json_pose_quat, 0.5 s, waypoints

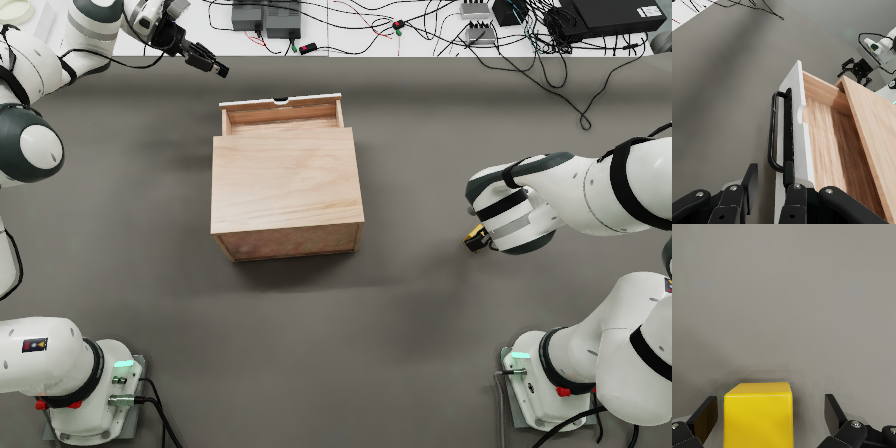R 329 -417 33, 19 14 -97, 66 -75 2, 89. L 712 258 232, -23 -82 -53, -85 -9 52, 27. Camera -67 -1 1031, 39 -3 -92, -2 -100 2
{"right": {"position": [0.329, -0.417, 0.033], "rotation": [0.032, -0.929, -0.350, -0.117], "gripper": 0.089}, "left": {"position": [0.712, 0.258, 0.232], "rotation": [0.461, 0.723, -0.491, 0.152], "gripper": 0.027}}

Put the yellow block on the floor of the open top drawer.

{"right": {"position": [0.323, -0.411, 0.034], "rotation": [0.045, -0.928, -0.349, -0.121], "gripper": 0.049}, "left": {"position": [0.693, 0.258, 0.239], "rotation": [0.467, 0.715, -0.500, 0.145], "gripper": 0.026}}
